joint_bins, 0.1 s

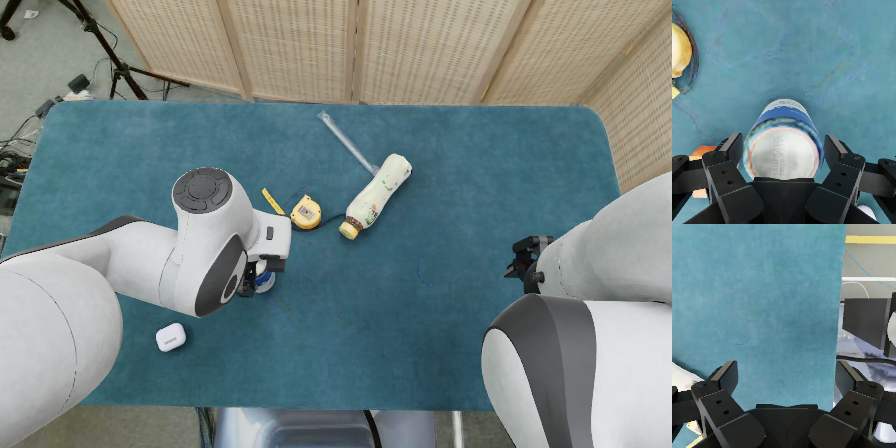R joints -1 -42 0 -154 -1 113 44, 329 -256 317, 1 -2 -100, -100 -1 -1, 85. L joints -3 6 -10 -147 2 153 30, 438 143 95, -1 0 -100, -100 1 1, 72. Camera 228 -19 855, 37 1 -93, 3 -100 0

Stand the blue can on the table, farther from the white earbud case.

128 128 128 128 128 128 128 255 128 128 128 128 128 128 128 94
